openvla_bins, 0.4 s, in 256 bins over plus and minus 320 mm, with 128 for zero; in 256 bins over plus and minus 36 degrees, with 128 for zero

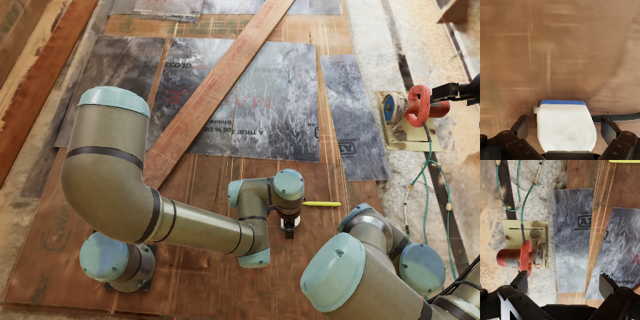R 520 -148 731, 1 2 100, -100 -3 1, 88. L 166 203 996, 15 47 87, 5 -88 46, 88. Camera 992, -1 -47 -88

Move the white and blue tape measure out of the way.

128 128 128 128 128 128 255 128 128 128 128 127 127 132
